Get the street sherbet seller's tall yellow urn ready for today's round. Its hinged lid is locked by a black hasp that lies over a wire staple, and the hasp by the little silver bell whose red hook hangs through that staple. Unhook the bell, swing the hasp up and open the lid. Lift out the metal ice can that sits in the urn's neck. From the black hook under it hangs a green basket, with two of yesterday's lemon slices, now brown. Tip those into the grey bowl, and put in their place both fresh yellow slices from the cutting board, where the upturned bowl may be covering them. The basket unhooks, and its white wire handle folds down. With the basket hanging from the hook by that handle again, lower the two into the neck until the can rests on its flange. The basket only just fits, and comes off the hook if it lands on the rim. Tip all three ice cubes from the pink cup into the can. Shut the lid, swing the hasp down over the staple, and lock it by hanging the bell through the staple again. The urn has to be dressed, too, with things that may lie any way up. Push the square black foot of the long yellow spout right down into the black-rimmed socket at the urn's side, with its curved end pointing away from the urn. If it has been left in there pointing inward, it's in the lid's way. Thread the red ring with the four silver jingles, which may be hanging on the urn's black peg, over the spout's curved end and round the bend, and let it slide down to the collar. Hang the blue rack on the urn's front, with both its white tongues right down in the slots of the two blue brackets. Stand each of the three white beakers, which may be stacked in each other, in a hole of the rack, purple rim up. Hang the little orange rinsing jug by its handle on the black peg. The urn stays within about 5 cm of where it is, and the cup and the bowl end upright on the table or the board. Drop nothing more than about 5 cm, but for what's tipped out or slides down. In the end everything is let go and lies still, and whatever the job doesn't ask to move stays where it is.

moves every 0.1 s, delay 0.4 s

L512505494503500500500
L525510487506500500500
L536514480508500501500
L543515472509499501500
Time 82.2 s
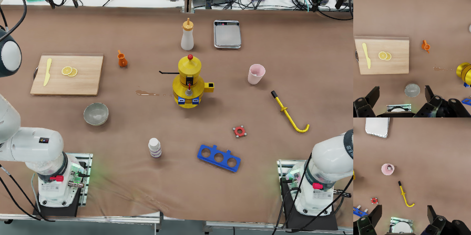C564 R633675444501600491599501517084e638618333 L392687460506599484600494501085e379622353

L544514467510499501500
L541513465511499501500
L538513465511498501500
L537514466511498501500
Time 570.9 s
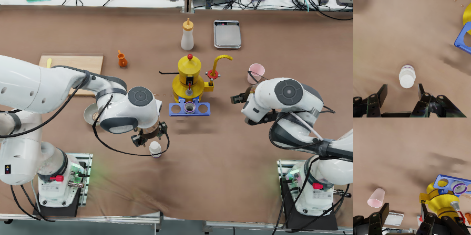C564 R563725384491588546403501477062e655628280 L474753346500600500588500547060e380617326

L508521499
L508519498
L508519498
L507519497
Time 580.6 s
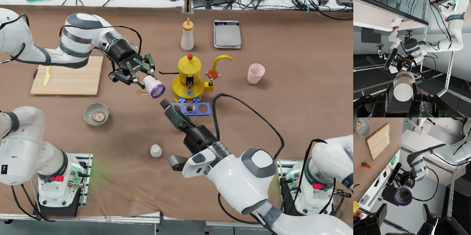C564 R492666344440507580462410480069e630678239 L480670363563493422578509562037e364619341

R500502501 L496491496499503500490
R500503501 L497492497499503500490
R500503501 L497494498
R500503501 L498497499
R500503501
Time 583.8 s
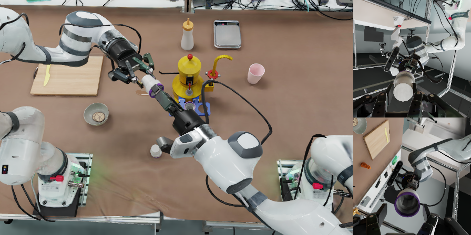C564 R485667357441509580462409483069e617672243 L479668362560492421580510560037e365619341

R490500498
R490500498
R491501499
R491501499
R491501499
R491501499
R491501499
R491500499
R493500500
R496499500
hold
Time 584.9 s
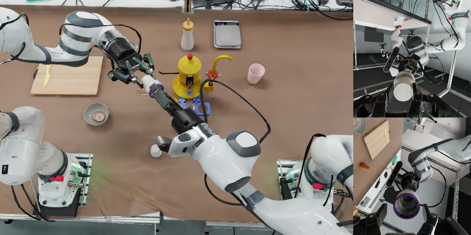C564 R484667357441509580462409483069e616671244 L479668362560492421580510560037e365619341

hold
R500500499499500500460
R500500499499500500460
R500500499499500500460
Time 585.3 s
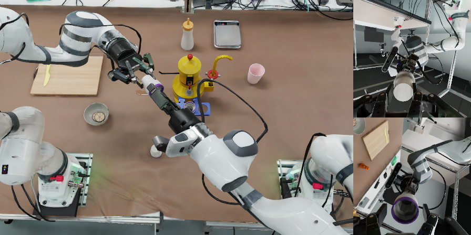C564 R482667357441509580462409482069e614671244 L479668362560492421580510560037e365619341

R500500499500500500460
R501499499500500500460
R501499499500500500460
R501499499500500500460
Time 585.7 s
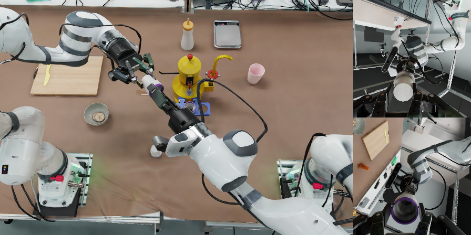C564 R482667357441509580462409483052e614671244 L479668362560492421580510560037e365619341

hold
hold
hold
hold
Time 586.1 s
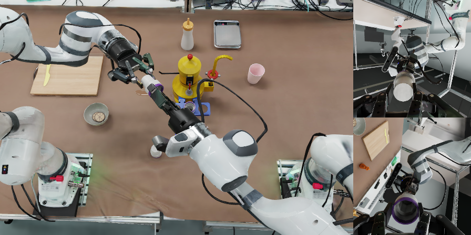C564 R482667357441509580462409483050e614671244 L479668362560492421580510559037e365619341

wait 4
L500500500500500500523
L500500500500500500523
L500500500500500500523
L500500500500500500515
hold
hold
hold
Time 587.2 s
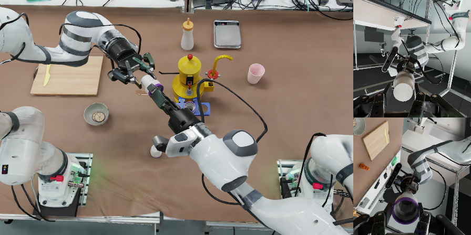C564 R482667357441509580462409483050e614671244 L479668362560492421580510559051e365619341

hold
hold
R501501501
hold
R501501501
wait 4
L491502512
L482503524
R507502495499500499490 L473504534
R513503489498500498490 L470506539
R521515495492500494490 L482508528
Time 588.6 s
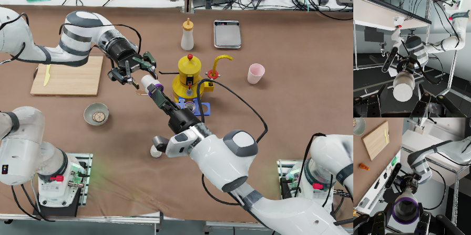C564 R482667357441509580462409483050e614671244 L479668363560492421580510560060e365619341

R526527502487500490490 L494509515503501501500
R522528506486499490490 L503509504503502501500
R520534513483499489490 L505506499503502500500
R519538516481498487490 L503504499
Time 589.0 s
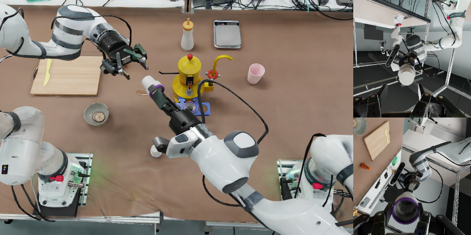C564 R483667356441511580461409484050e616670244 L470667372561489422579510560060e367619342

R514532514484498489490 L502503500
R515535514483498488490 L501502500
R516537514482498487490 L501503500
R513531510486498489490 L501503500
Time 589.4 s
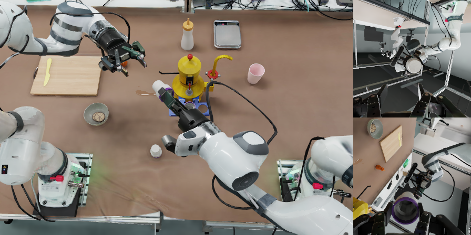C564 R491674358444525579453412495050e623661247 L470668374561492421579510560060e371619342

R513532511485498489490 L501503500
R515534512483498488490 L501503500
R512527510486499490490 L501503500
R513528511485498490490 L501503500
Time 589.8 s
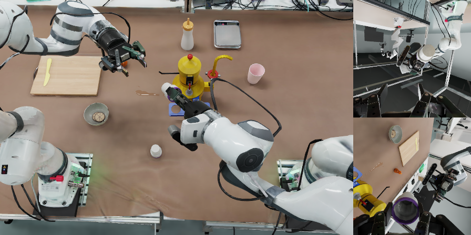C564 R497684363449544573443418510050e627647256 L470668374561492421579510560060e371619342

R513531512484498489490 L501502501
R510525510487499491490
R511527512486499490490
R512529514485499489490
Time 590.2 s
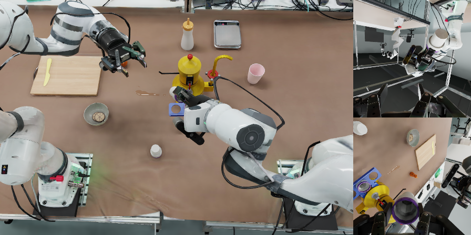C564 R502694368455561565435428523050e629636266 L470669374561492421580509560060e372618342

R508521511487499491490e498478544
R507521513486499491490e495478549
R507523514484499490490
R504517513487499492490
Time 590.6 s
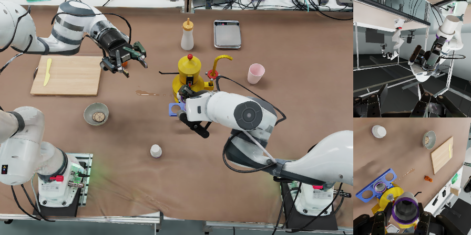C564 R508704371462575555427440533050e630628277 L470669374560493420580509559060e374618342

R504519516486500491490
R506522518485500490490
R503516515488500492490
R504517520487500491490
